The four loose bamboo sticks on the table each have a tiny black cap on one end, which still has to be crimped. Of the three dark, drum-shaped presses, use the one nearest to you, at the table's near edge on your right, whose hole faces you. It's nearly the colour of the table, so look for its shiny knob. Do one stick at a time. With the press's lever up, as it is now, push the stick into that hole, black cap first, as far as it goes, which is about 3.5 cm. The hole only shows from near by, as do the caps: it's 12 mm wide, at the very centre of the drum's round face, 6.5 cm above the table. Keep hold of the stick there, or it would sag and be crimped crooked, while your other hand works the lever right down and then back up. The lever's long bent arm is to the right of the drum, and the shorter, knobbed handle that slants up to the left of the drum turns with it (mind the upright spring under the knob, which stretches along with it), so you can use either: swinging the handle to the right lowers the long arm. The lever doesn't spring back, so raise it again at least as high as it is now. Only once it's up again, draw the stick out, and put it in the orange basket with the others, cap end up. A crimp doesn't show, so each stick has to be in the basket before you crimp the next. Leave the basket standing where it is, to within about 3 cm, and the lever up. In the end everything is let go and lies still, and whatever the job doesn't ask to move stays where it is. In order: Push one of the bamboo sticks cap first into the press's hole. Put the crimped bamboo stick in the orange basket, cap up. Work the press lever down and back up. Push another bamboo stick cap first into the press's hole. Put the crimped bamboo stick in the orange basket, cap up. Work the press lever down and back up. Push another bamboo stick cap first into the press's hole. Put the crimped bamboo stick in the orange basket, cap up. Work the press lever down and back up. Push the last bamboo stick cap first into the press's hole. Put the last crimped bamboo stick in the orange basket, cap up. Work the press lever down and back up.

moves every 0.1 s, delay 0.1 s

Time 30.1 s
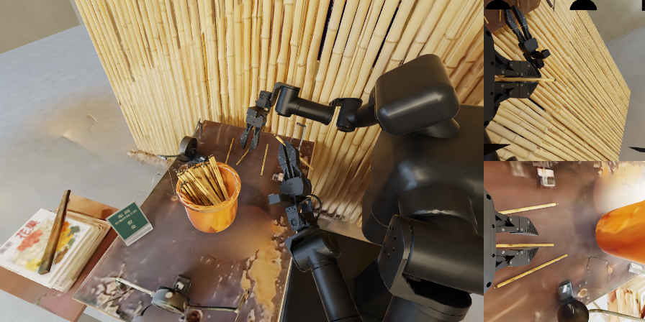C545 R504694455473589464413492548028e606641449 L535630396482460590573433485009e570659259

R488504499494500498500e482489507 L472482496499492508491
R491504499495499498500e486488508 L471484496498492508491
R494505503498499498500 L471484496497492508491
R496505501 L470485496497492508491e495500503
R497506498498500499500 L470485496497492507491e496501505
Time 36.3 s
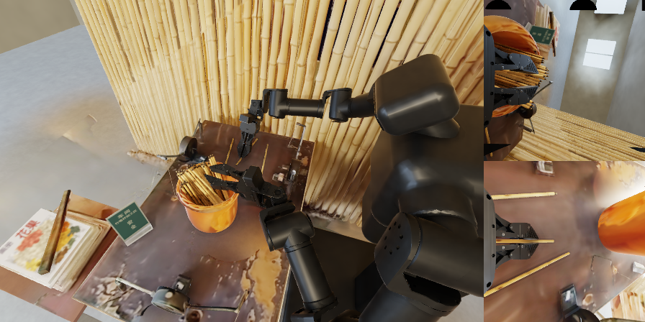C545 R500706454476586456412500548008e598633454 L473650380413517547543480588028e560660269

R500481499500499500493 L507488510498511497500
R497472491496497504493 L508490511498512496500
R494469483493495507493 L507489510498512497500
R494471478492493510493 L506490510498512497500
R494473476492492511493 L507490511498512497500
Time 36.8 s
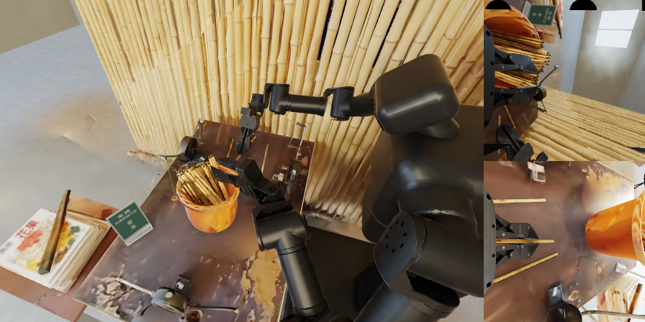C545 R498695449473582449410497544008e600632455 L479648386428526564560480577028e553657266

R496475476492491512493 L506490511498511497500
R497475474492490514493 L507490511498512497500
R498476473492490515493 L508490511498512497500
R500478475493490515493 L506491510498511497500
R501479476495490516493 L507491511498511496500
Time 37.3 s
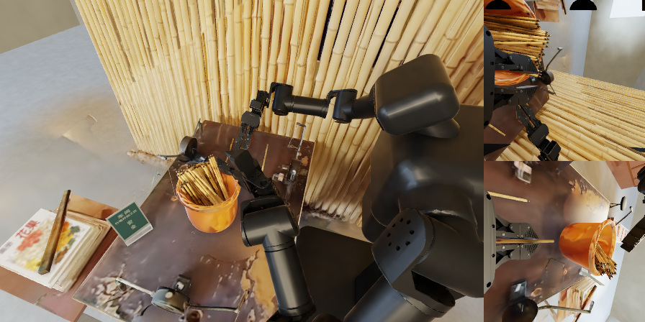C545 R496681436465565433407480529008e602635454 L485645393446534577575477562028e544652266

R503480478496490517493 L507492510497511496500
R504481479497490517493 L508490511498512496500
R505482480498491517493 L509489511498512496500
R507482480500491518493 L508490510498511496500
R508484481502492518493 L509489511498511496500
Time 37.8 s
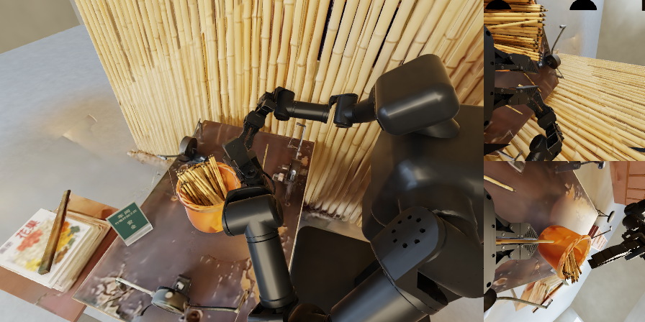C545 R498671425460550423413452514008e604638451 L492642399468542585585473546028e534647270

R509485482504493518493 L510490510497511496500
R510486481505493518493 L511489510497512496500
R512487481507494517493 L511490510497512495500e483486520
R513487480509495517493 L511490510497511495500e484486521
R515487479511496517493 L510489509497511495500
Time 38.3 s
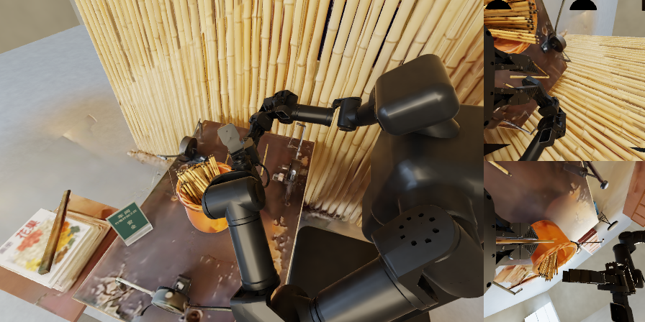C545 R503663415455543422432427499008e609641449 L499638404491549587590467528028e525640277

R516488479512497516493 L510490509497511495500
R517488478514498514493 L510491508497510495500
R517487476515499512493 L510491508497509495500
R517485477515501510493 L508492507497508496500e484475508
R517486478514502508493 L508493506497508497500e484474505
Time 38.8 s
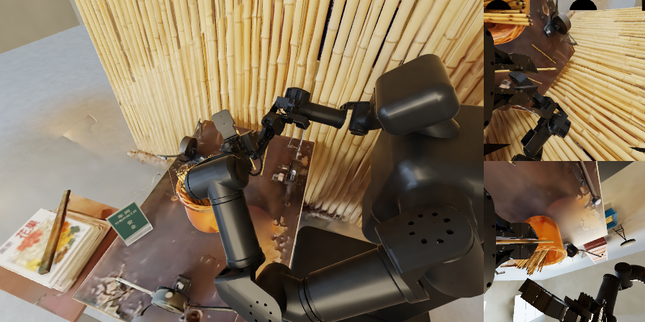C545 R510657404446549432453415476008e621644446 L506634408512553584590459513028e518631285

R516486481513503505493 L505496504497506498500
R515488485512503503493 L505496504497505497500
R510492491507502502493 L504497503498504498500
R508494494505502501493 L503496503499503498500e492483499
R508494496506503500493 L503497503499503498500e491482498
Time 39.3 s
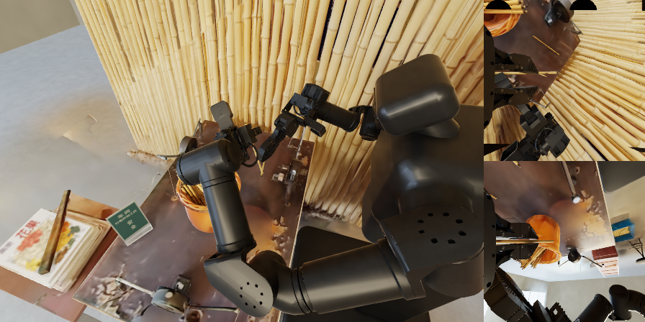C545 R516652397439557445458418462008e630646441 L509632410523555580589455506028e513623288

R507494496505502501493 L500499502
R506495497504501501493 L501498502499502499500
R506496498504502500493 L503497503499503499500
R505496498503502500493 L502497503e495487501
R504497498503501500493 L501498502499502499500e495487499
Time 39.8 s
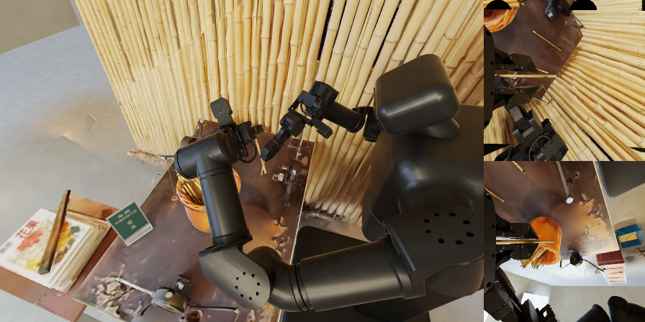C545 R519649395437560451457421457008e633646440 L511632412528556578588453502028e510618289

R504497499503501499493 L501500501499502499500
R504497499 L500499502
R504497500502501500493 L502499502500501499500
R504497500503502500493 L501499502500502499500e497490501
R503498500 L500499502e497491500
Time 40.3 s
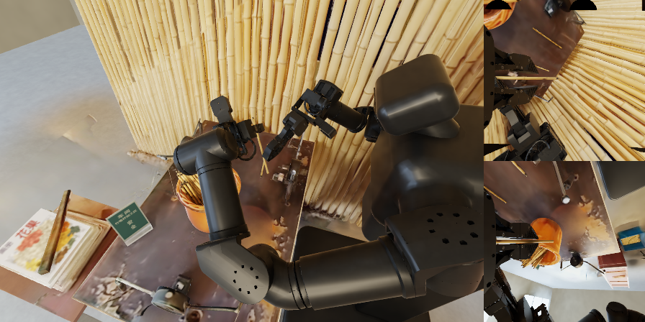C545 R521648395436563455456423454008e634646439 L512631412531556577588452500028e509614289

L498499500
hold
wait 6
L502505506
L504509512
L509514516
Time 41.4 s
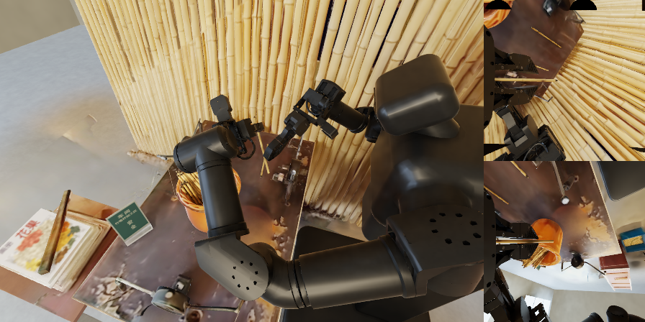C545 R522647395436563456456423454008e635647439 L512632414531556577588452500028e509613290

L509515516
L508514513
L506511511499500500500
L504506506499500500471
L502503502499500500471
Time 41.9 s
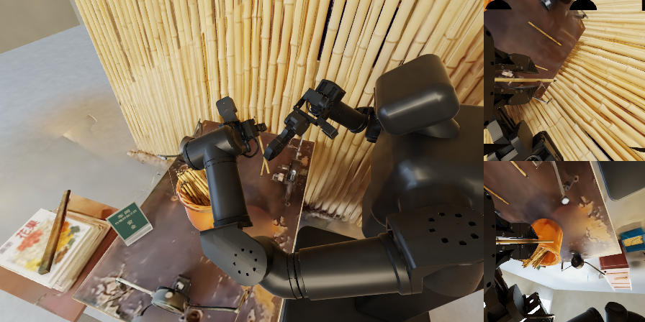C545 R522647395436563456456423454008e635647439 L515637421531557576588452500025e510615295

L501501501500500499479
L501501501500500500492
R500500500500500500523 L501501500500500500492e497494497
R500500500500500500523 L501501500500500500492e497493496
R506493503500500500519
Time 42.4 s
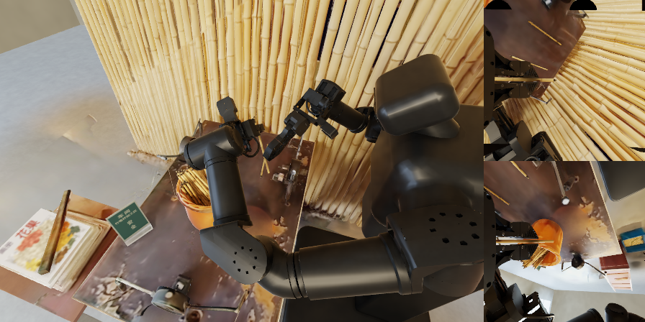C545 R522647395436563457455423454017e636646439 L515638421531557576588452500008e510615295

R512488507500500500508
R520490515500503497500
R526494519498505495500
R528503520497508492500 L507502495502500498492
R528511521497511490500 L513505490503500496492
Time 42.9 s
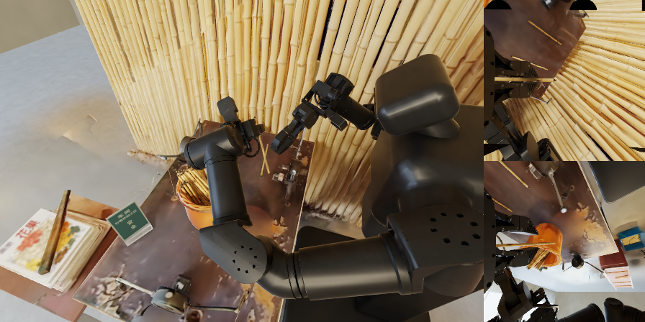C545 R531643400437565458450424458030e642644438 L516638421531556577587452500008e510615293

R528514519496512489500 L521508486504500494492
R528516518496512488500 L526506485506500494492
R527518518497511488500e531485491 L529505484506499493492
R526519517498511489500e531481494 L530505484506498493492
R527522517499511488500 L530504485505498493492
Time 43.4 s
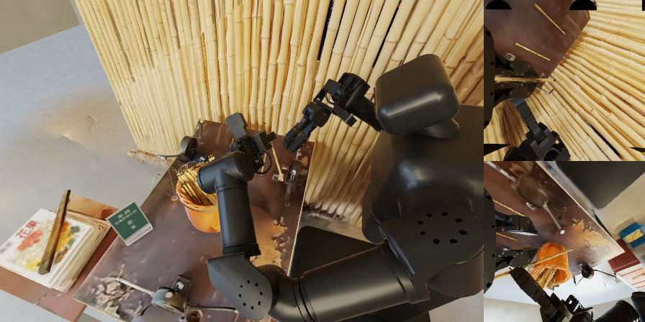C545 R544651410443575466429434474030e656641430 L527640414535546582582444496008e514625282

R526522516499511488500 L531505484505498492492
R525522516499510488500 L530505485505497492492
R525522516500510488500e522479498 L530507484504497492492
R525523516501510488500e522476501 L531506484503497491492
R526524514502509487500 L529508484503496491492e530524477
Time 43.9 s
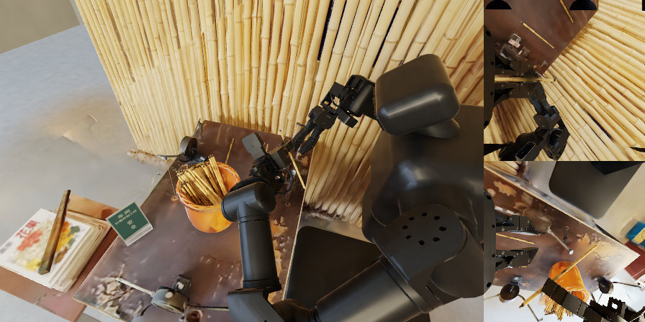C545 R556661419454585475414451490030e667634426 L542642407536534587575434494008e525637269

R525524514503509488500 L528510484502495491492e533524476
R523524513503508489500e513482500 L528512484502495490492
R523526511504508489500e512480505 L526514484502495490492
R524527511505507488500 L526517484501495489492
R523527509506506488500 L525520485500495488492
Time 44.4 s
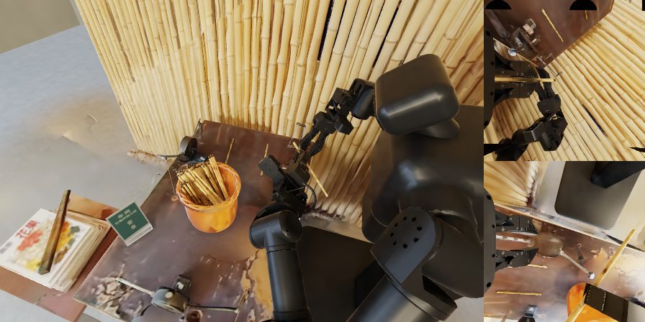C545 R568674427469594488405469503030e674626426 L555648400533524591564423497008e540646257

R521527510508506489500 L526522486500495488492
R520527508510505490500e503488510 L524525489500494488492
R520528508511504490500e501488513 L523527490500494487492
R518527505514501491500 L521529493499494487492
R516525504516500493500 L519531495499494488492
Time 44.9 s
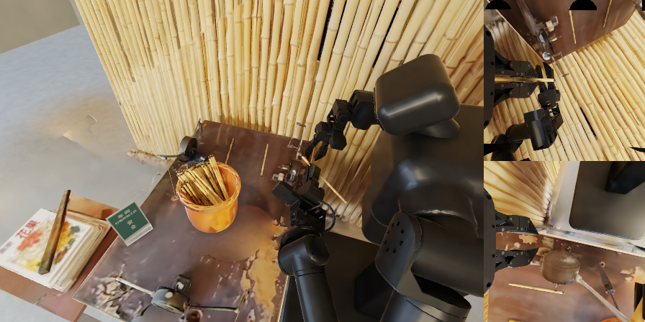C545 R577687435486598511402485509030e676622428 L565659394527517595547412502008e556650248

R511519500516499497500 L518531500500494488492e536510498
R508514500517499499500 L518532502500493487492e538511502
R504508499516498503500 L515531506500492487492
R501503497515497505500e510498477 L515531508500493488492
R501498498515497507500 L516529511501493489492
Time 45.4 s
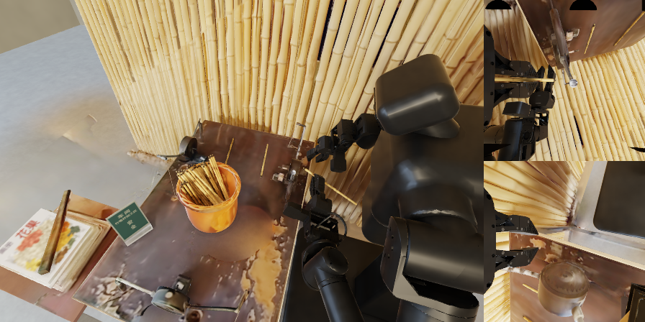C545 R581692439485589543402482502030e677623421 L573673396518510598528404505008e573654248

R499495498514497509500 L516530513501493489492
R500491499512498511500 L516527515502493490492
R499488500511499513500 L514525516501493491492
R499486502510500514500 L513521516501494492492
R499485503509500514500e508487488 L512518515502495493492
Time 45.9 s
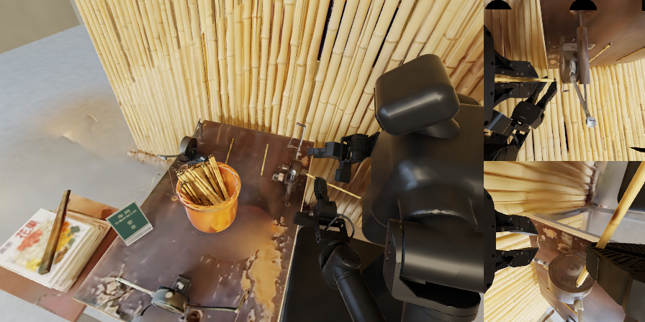C545 R578685441465570563408461492030e684618409 L579685403507504600511401504008e586659257

R498484505507500514500e505490495 L510516514501495494492
R497486505505500514500 L508515513501496495492e520503518
R499493503503500508500 L506508508501498497492
R499496503501501506500 L502508506500497498492
R496492505501501508500 L501507507500497498492
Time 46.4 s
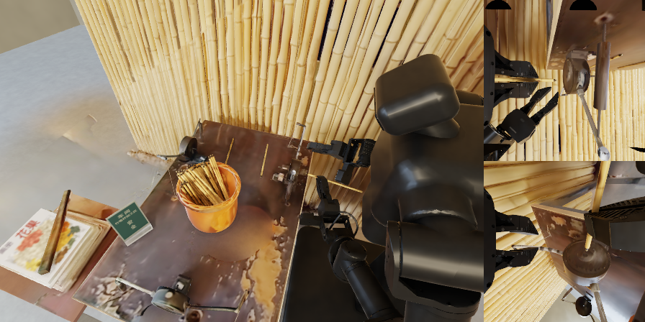C545 R576678444451553569419443487030e686614406 L582690410500501600503400501008e594661266

R498495504501501505500 L502505506
R498498504501501504500 L500504505500499498492
R497497504501500505500 L499504506
R497498503500500504500e498502507 L498503505501499499492
R497499503 L496502503
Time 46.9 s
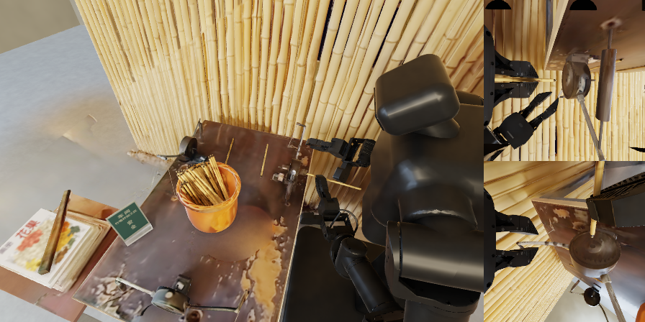C545 R575675447448547571425435488030e686614405 L582692413498500600500400500008e596662269

R496500504500500502500 L494501502e490502501
R497500504 L494500502e488502500
R497501504 L497501502
R496501504 L498502502
R497501503 L498502501
